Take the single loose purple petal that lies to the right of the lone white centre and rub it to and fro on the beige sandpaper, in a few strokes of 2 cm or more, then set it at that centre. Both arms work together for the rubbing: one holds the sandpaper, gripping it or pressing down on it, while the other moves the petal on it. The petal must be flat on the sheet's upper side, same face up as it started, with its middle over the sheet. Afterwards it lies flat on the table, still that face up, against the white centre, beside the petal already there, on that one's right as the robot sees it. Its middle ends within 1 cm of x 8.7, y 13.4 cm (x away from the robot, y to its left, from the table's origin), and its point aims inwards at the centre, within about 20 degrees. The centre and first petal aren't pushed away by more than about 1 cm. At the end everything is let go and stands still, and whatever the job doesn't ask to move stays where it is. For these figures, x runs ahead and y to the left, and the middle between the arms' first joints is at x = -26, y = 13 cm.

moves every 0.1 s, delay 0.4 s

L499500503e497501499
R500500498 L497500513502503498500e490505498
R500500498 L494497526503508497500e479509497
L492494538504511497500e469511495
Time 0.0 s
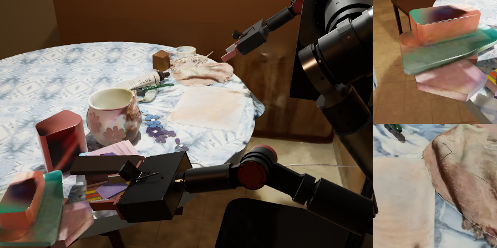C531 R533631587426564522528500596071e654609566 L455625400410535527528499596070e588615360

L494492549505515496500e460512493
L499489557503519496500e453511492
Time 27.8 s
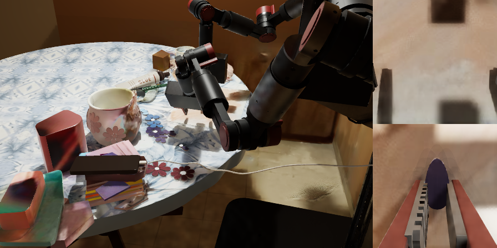C531 R514658554500600500404500529010e569609588 L507657528518580557596499471070e522607421

L496497495501498498500e501504494
L492494490503495497500e501509487
L487492483505492496500e503513480
L483490475505491495500e505516474
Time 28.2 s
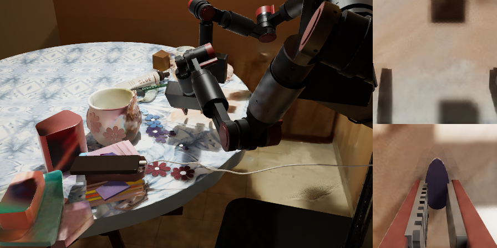C531 R514658554500600500404500529010e569609588 L507657528518581556596499471070e521607421

L479487469506490494500e506517470
L476483462507488494500e507518465
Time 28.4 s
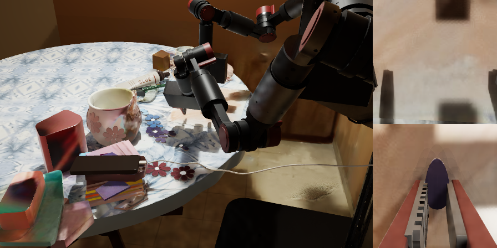C531 R514658554500600500404500529010e569609588 L506656527517580558596499473070e521608419

L473482454507487496500e509518461
L473480448507488498500e511516459
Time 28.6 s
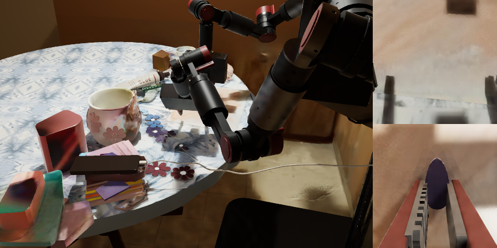C531 R514658554500600500404500529010e569609588 L502653523516577562598497479070e522611415

L474477444507488499500e512514458
L477474441506488500500e513511457
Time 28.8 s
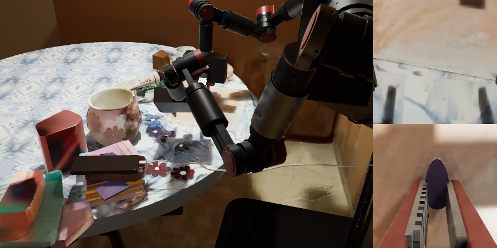C531 R514658554500600500404500529010e569609588 L497650516514573567599493487070e523614408

L481473439505489501500e513508457
L486472441504490503500e513506459
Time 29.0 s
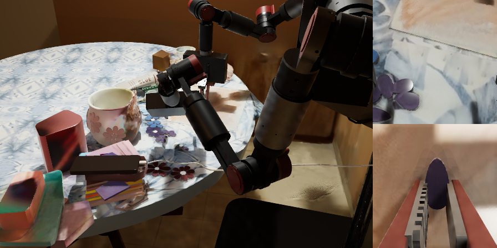C531 R514658554500600500404500529010e569609588 L491645506509569572600491496070e525618399

L491471445503492504500e513503461
L496473451503494505500e512501465
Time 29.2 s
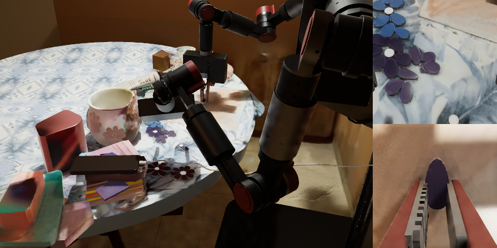C531 R514658554500600500404500529010e569609588 L486639494503565576599491505070e528621390

L500475457502495505500e511500469
L503480466501496504500e509499476
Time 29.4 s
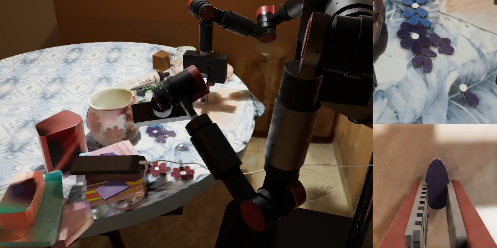C531 R514658554500600500404500529010e569609588 L481633481495562579599492512070e530622382

L502485476500498503500e506498482
L502492486500499502500e503499490
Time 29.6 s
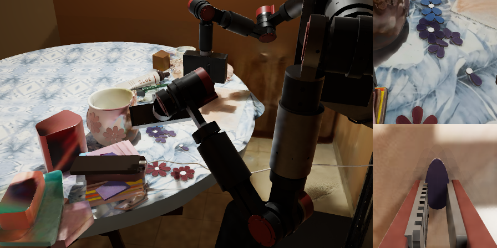C531 R514658554500600500404500529010e569609588 L480627470489559580598495518070e533623374

L501496495e503500496
hold
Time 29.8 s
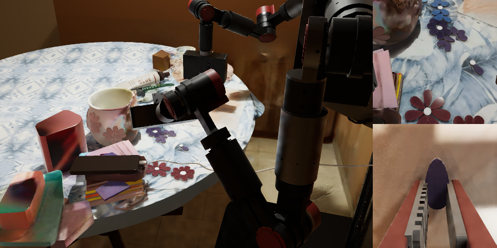C531 R514658554500600500404500529010e569609588 L480621461484558580598498521070e535622368

hold
hold
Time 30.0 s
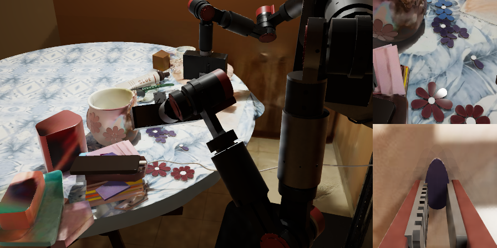C531 R514658554500600500404500529010e569609588 L480619457482557580598500522070e535622365

hold
R499500498500501500491e499500499
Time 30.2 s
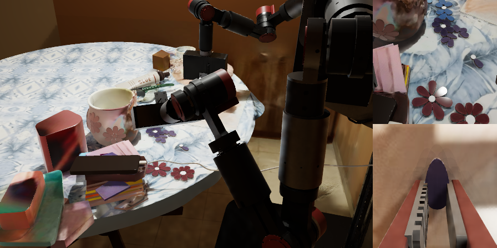C531 R514658554500600500404500529010e569609588 L481618456482557580597500522070e536622364

R496500493499504500491e496500494
R492501486499508500491e493500489
R489502478499512500491e489500483
R487502471499515500491e487500477
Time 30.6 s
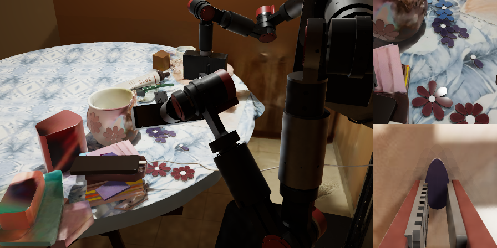C531 R514658553500600500404500529010e569609587 L481618456482557580597500522070e536622364

R485502465498517500491e485499473
R485501461498519500491e484497470
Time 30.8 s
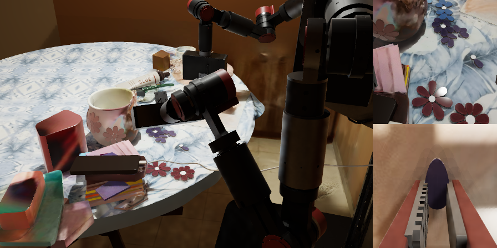C531 R513658551500600499406501533010e568609586 L481618456482557580597500522070e536622364

R486500458499521499491e483496466
R487500455500521499491e484494463
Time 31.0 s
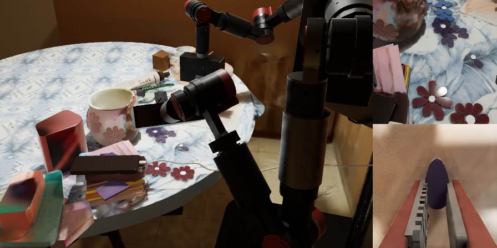C531 R510658546500600498410501543010e565609582 L481618456482557580597500522070e536622364

R489499453500521499491e485493463
R492499453500521499491e487492463
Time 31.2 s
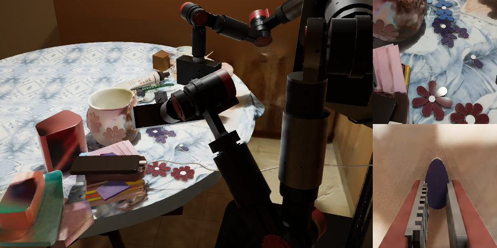C531 R507659539500600497417502556010e562609576 L481618456482557580597500522070e536622364

R494498454500520500491e490491463
R496497456501519500491e492490464
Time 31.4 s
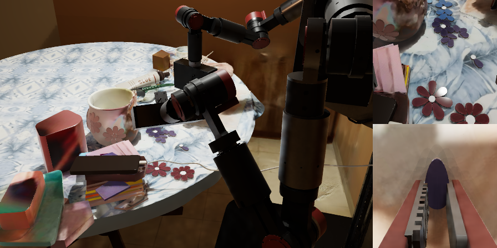C531 R504659530501600496428503569010e558608569 L481618456482557580597500522070e536622364

R498497459502517500491e493489466
R500497463502515500491e495490469
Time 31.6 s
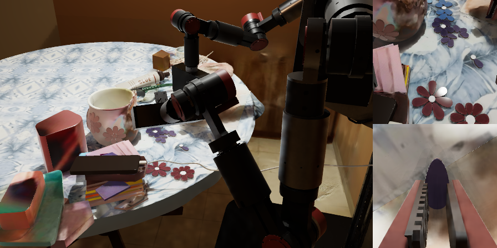C531 R502659520501600496440504580010e555606561 L481618456482557580597500522070e536622364

R501497469501513500491e497491474
R501497475501511500491e498493479
